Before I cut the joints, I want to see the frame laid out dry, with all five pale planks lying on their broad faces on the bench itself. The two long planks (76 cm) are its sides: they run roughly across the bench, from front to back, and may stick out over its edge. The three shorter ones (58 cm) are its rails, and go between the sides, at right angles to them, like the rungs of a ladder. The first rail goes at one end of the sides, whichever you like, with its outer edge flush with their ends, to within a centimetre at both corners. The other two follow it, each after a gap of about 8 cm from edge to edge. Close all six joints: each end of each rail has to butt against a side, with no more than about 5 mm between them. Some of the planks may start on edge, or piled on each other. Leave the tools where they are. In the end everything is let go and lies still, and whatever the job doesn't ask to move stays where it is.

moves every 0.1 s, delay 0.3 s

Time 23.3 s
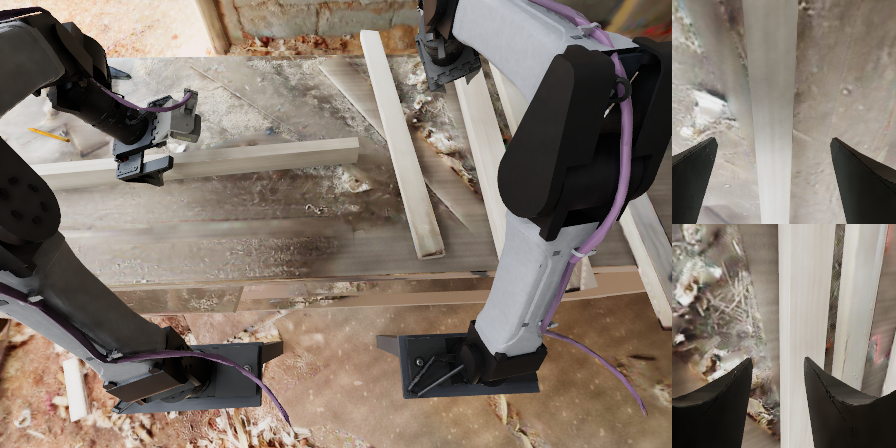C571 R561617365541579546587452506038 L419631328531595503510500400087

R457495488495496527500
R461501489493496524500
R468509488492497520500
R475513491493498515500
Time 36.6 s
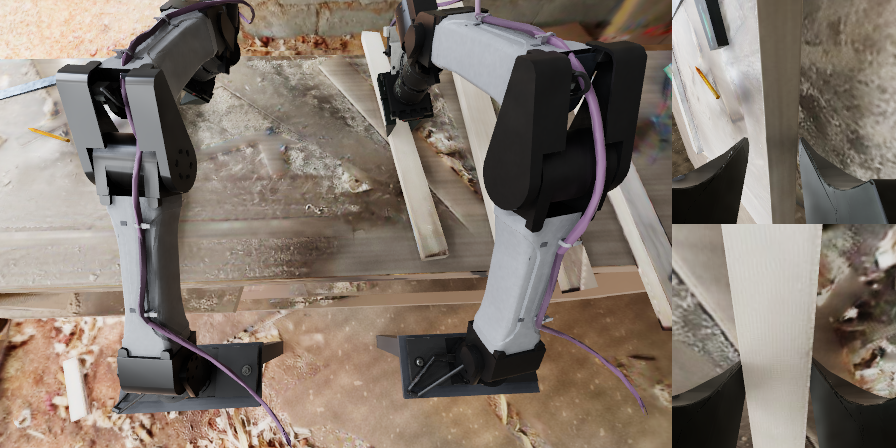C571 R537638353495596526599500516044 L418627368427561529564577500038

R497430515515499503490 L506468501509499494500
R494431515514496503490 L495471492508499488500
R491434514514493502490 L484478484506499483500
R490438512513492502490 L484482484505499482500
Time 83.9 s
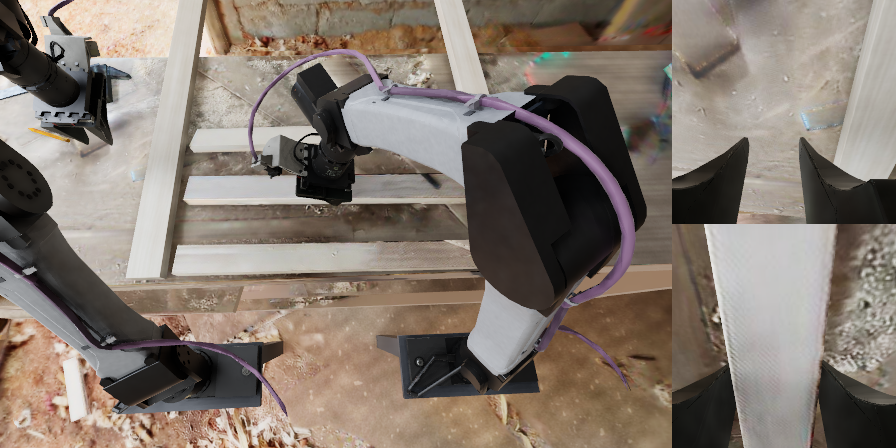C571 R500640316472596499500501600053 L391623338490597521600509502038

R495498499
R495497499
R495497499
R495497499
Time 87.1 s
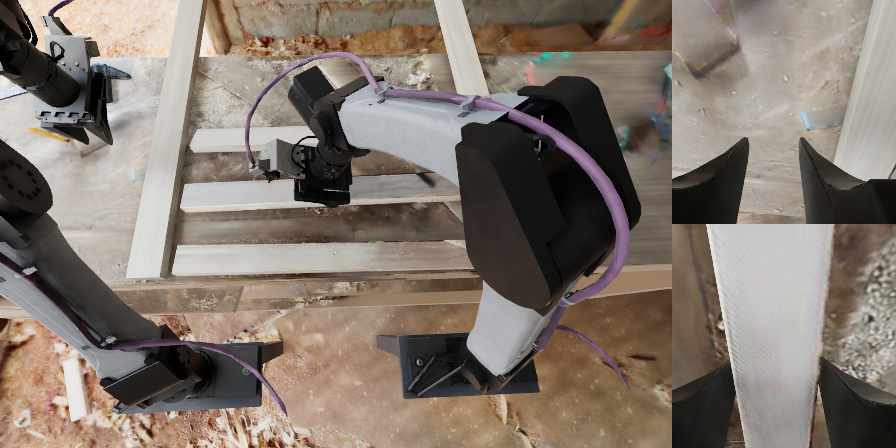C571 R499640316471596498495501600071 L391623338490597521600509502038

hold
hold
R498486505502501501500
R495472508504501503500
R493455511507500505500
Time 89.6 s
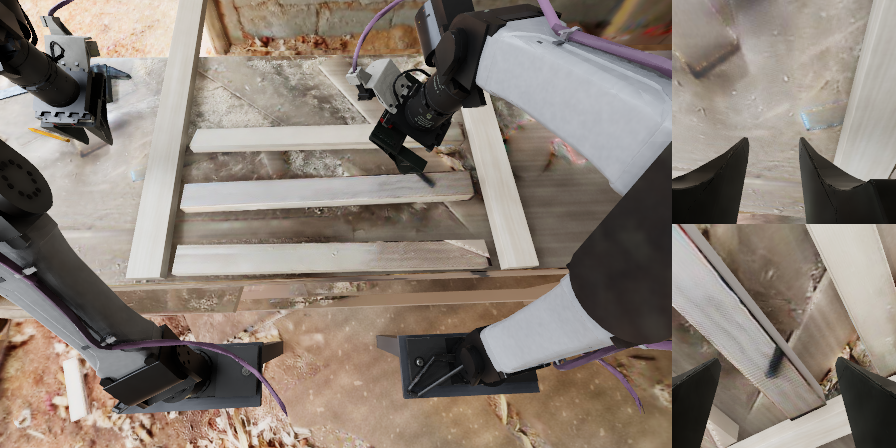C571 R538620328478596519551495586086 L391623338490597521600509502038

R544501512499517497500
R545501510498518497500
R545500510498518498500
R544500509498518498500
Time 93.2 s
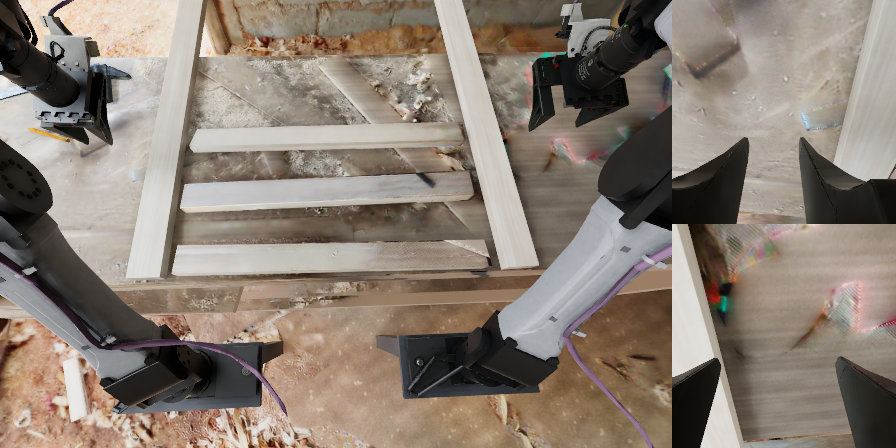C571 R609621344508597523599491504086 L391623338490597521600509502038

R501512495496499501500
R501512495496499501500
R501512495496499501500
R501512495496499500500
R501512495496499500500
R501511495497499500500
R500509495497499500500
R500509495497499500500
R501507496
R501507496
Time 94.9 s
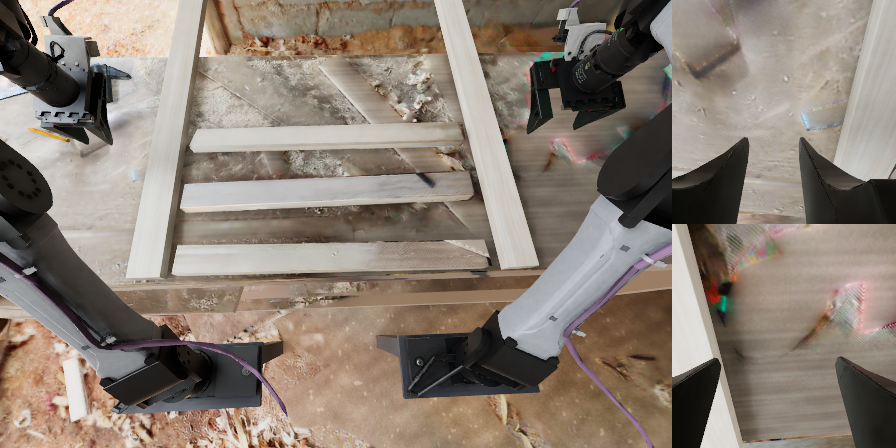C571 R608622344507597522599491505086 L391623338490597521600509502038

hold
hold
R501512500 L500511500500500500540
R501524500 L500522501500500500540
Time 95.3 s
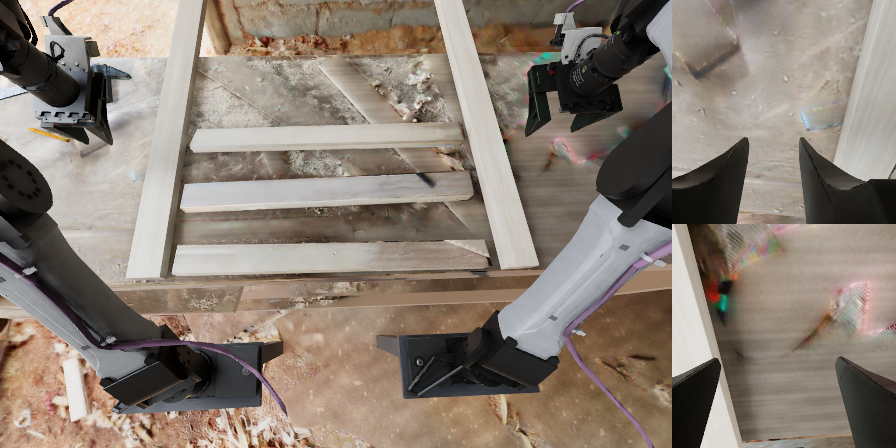C571 R608624343507598520599492506086 L391623338490597521600509502038

R500532499 L501533498499500499531
R500534498 L503538496497500498510
R500529498 L503536495497500498505
R500524498 L503535495497500498500
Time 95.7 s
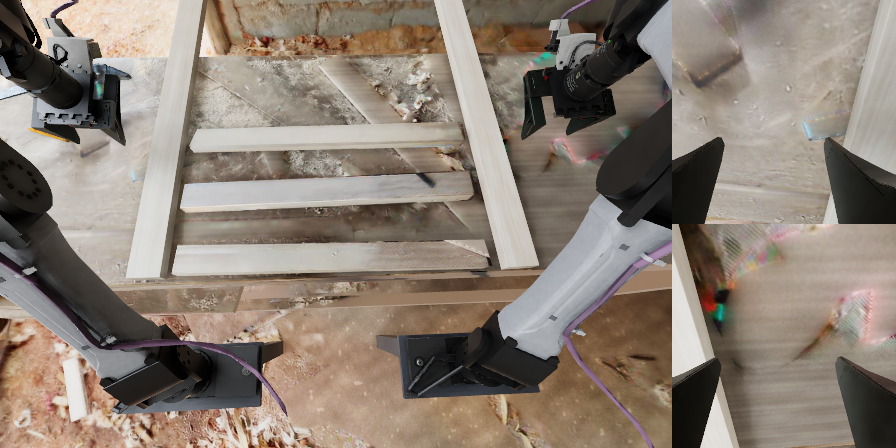C571 R609628344507597521599491506086 L391626339489597523599511502079

R495513499499501503500 L508529494496500496500
R489505499499501505500 L512522494496500494500
R485500500500500507500 L515517496497500493500
R481498500500500509500 L518515496497500491500
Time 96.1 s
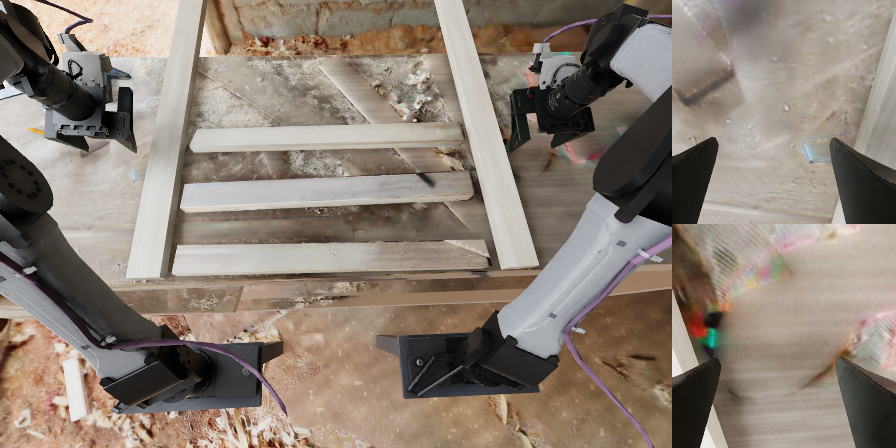C571 R608638343507598520599492506086 L390633340489596524599511502086

R479498500500501510500 L521515496497500490500
R478497501501501510500 L521515496497500490500
R476497503501501511500 L521514497497500490500
R473497502501501512500 L521514497497500490500
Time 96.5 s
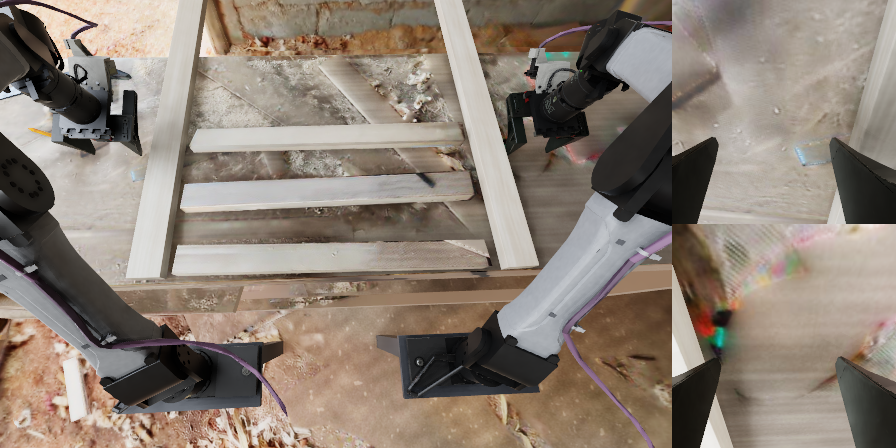C571 R606640342502598518600497507086 L393635339492597524600507502086

R465497504501500514500 L528514499498501488500
R459497506502499515500 L535514501498502486500
R453497506502498517500 L543515502499503483500
R449498506501498519500 L549515503499504481500
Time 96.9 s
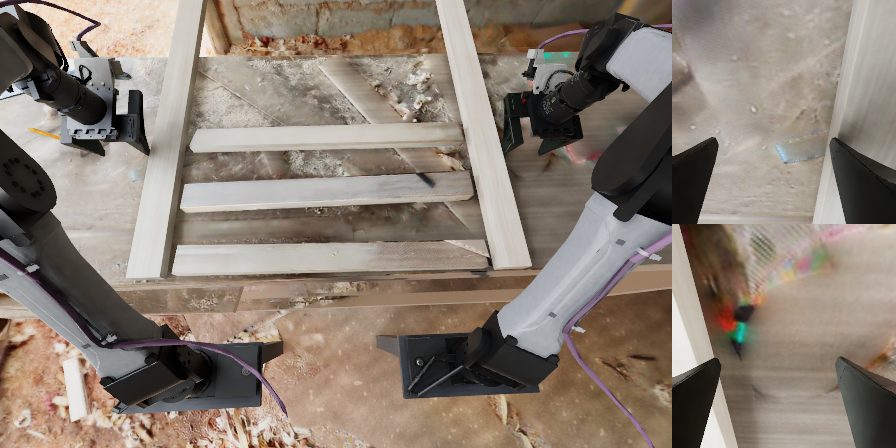C571 R602640341495598517600504506086 L396635339498597524600501502086

R443497506501497520500 L553515503499504479500
R435497508501496523500 L561515504499505477500
R436497508501496523500 L560515504499505477500
R437497508501497523500 L559515504499504477500
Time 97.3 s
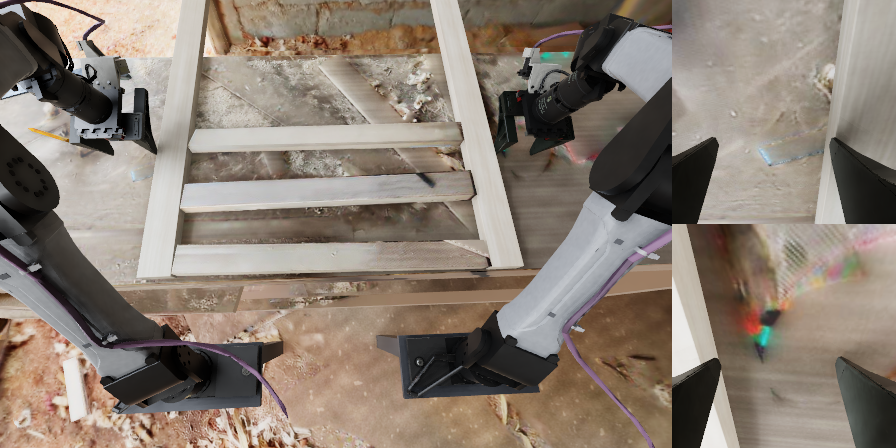C571 R599640342490598518599509506086 L400635340503597524600497500086

R452497507502498517500 L543515502499503483500
R467496506502499511500 L528514500498501489500
R469496506502499511500 L527515499498501489500
R483496505501500506500 L513514497497500494500
R497495503501502500500 L498514494497498500500
R499495504 L496513494497498500500
R503485507504502497500 L491501498499498503500
R508475511506501495500 L485488502501498506500
R516464514509501491500 L477476504503498510500
R523452518511502488500 L471465507506498513500
R531452516510501485500 L467464503504499513500
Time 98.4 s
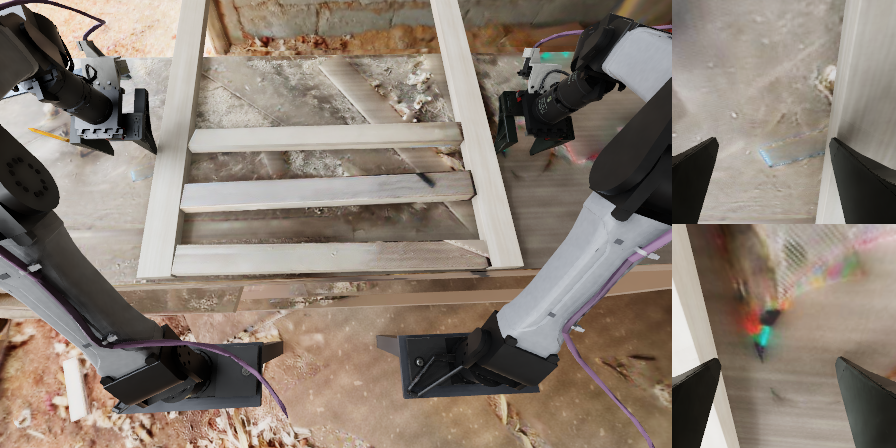C571 R599640341491598518599508506086 L400635340502597524600497500086

R535455513509500483500 L463464498501499511500
R535454506506500487500 L467462494499500504500
R533452503504501491500 L473462492499501498500
R526452505505501496500 L482481496499501496500
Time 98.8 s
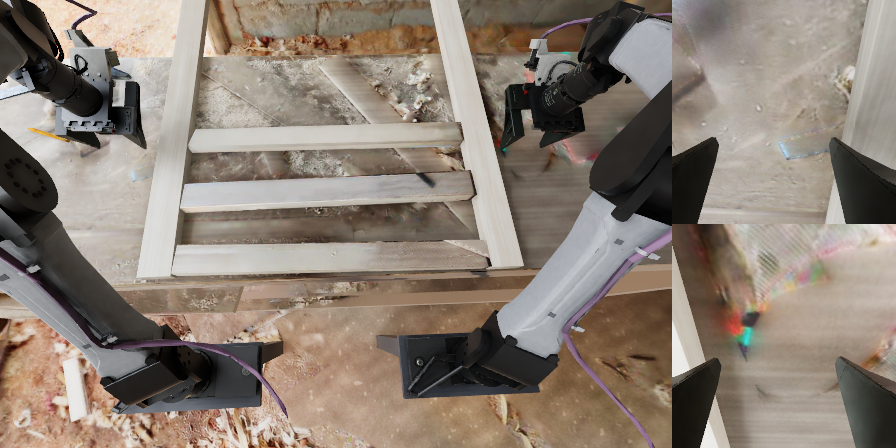C571 R603636344499598520600500506086 L395630341495597525600505501086

R517463504504500499500 L490502500499501495500
R510475501502499502500 L498515501497501494500
R506483501501499503500 L500515501497501495500
R504487502501499504500 L498510501499500496500
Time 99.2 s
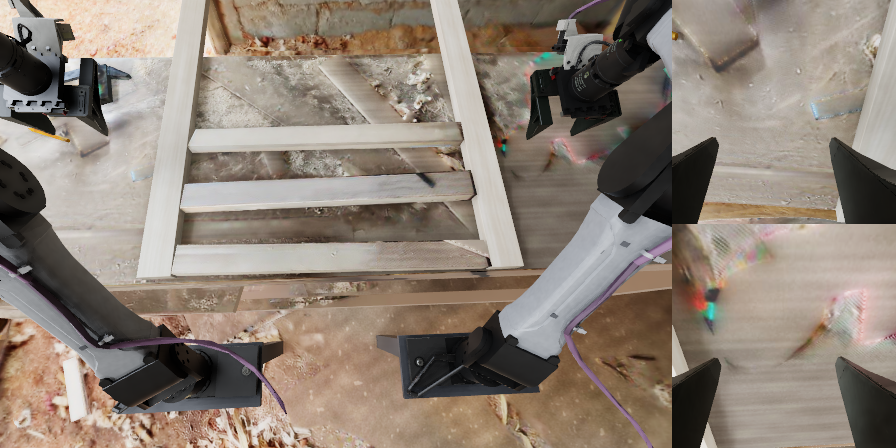C571 R612626344505598521600494506086 L387616338493597524600506502086

R502492504501500504500 L497506502
R501496505502501504500 L497505501
R499499505502501504500 L496506501
R499497504502501504500 L496507500
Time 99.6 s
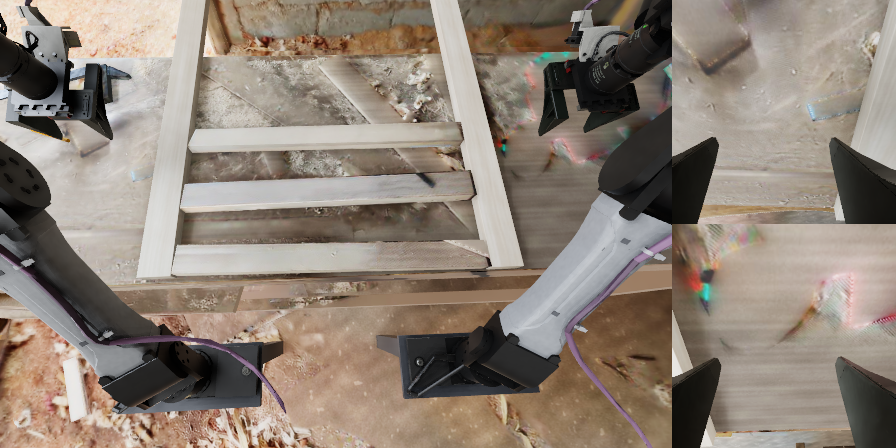C571 R613622342503598518600496506086 L388619338497598521600503501086

R500494504502501502500 L496506500
R501492505503501501500 L496507500
R501492504503501501500 L496507500
R501492504503501501500 L496507500
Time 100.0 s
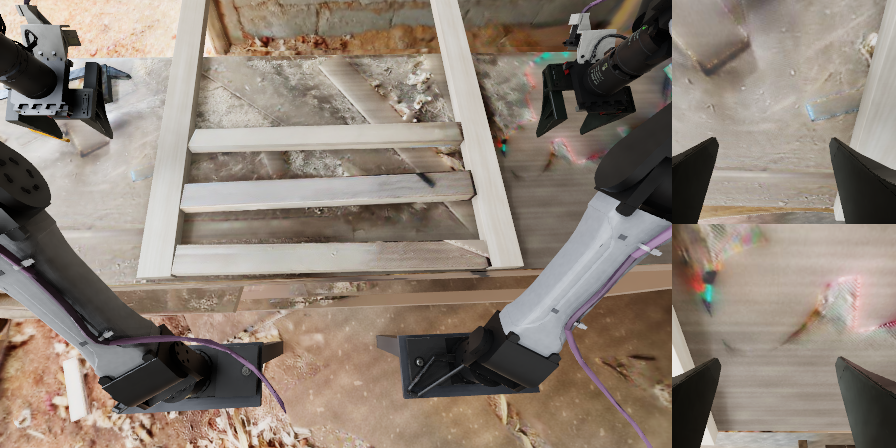C571 R613623342500599517600499506086 L388619338497598522600502501086

R501492504503501501500 L496507500
R501492504503501501500 L496507500
R501492504503501501500 L497505500
R501492504503501501500 L498504501
R501493503 L498503501
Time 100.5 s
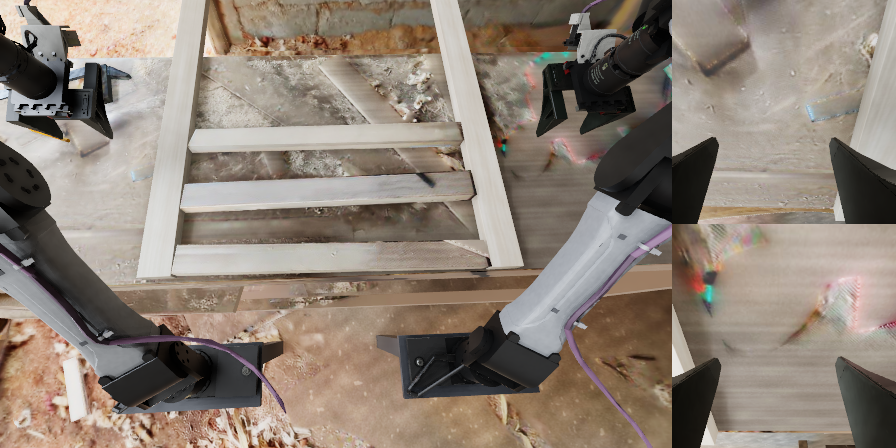C571 R613623342500599517600499506086 L388619338498598522600502502086

R501496502 L498503501
R500498501 L498503501
L498504501
L498504500
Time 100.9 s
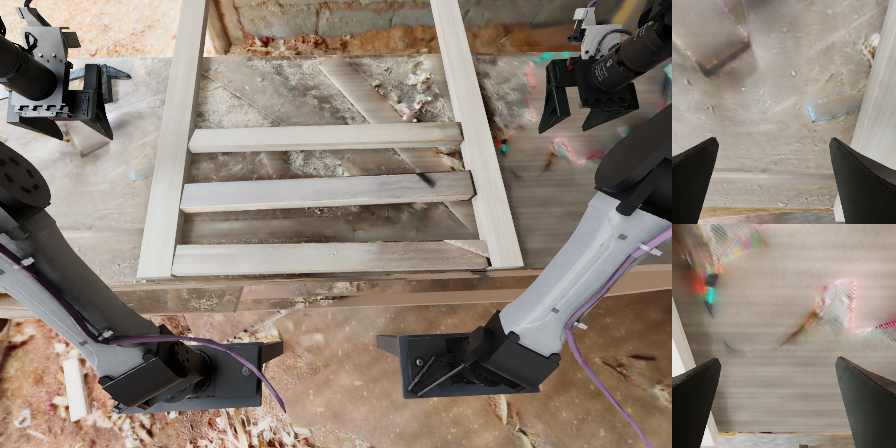C571 R613622343499598519600499506086 L388620338498598522600502502086

L498504500
L498504500
L498504500
L498504500
L498504500
L499502500
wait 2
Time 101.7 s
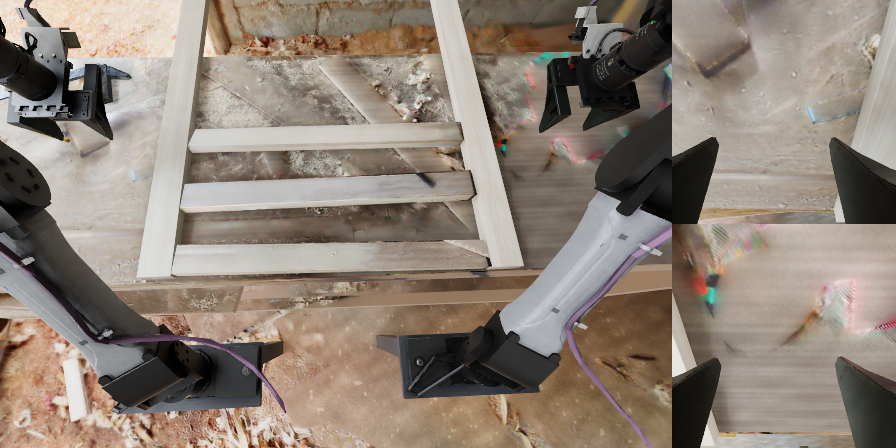C571 R613621343499598519600500506086 L388620338499598522600501502086

hold
hold
hold
hold
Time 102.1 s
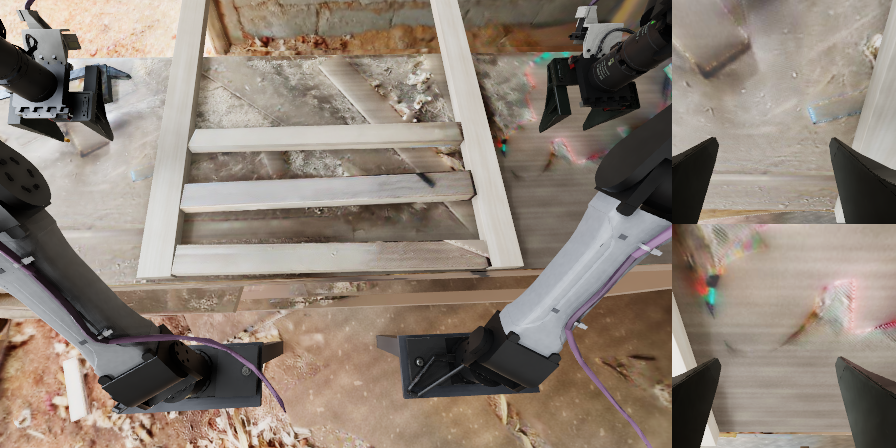C571 R613621343499598519600500506086 L387621338499598521600501502086

hold
hold
hold
hold
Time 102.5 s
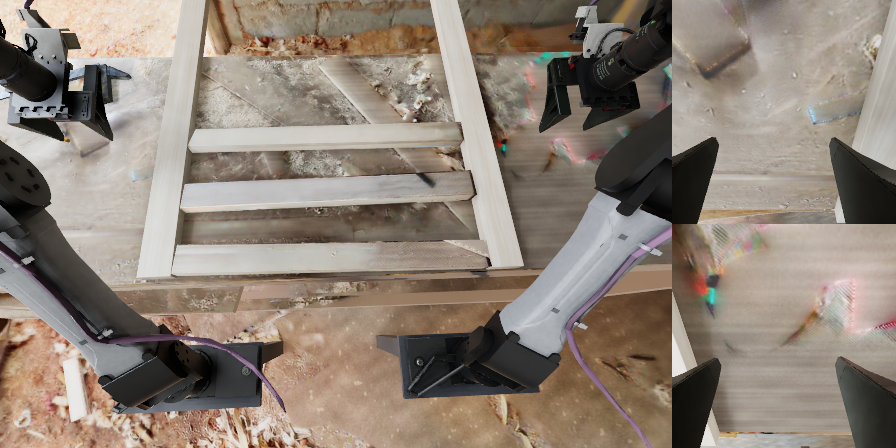C571 R613621343499598519600500506086 L387621338499598522600501502086

hold
hold
hold
hold
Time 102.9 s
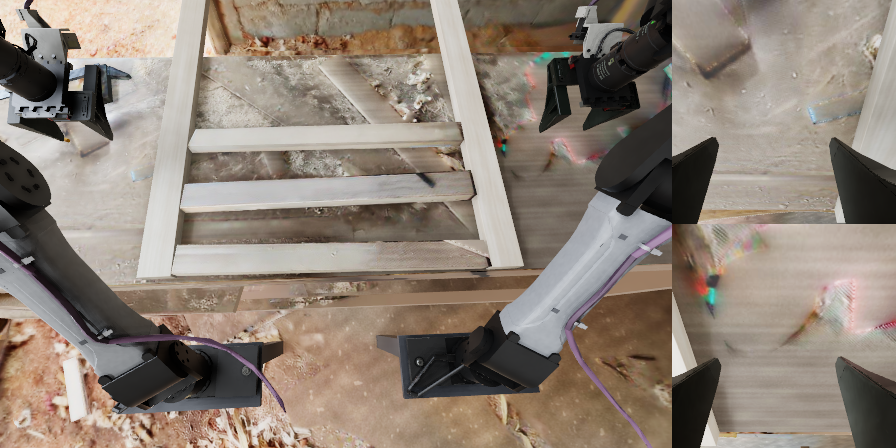C571 R613621343499598519600500506086 L387621338499598522600501502086

done
